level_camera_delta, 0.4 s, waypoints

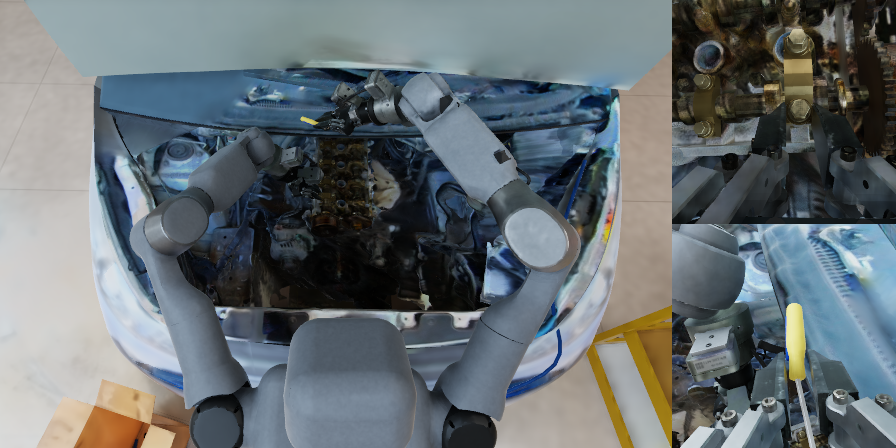R -35 796 690, -75 60 29, 26 -14 95, 17. L -36 1087 657, 54 84 5, -8 11 -99, 16. Camera 1986, 1 89 46, 100 -1 0

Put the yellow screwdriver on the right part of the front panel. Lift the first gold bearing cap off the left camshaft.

R614524406498496501483 L504451450497495500484
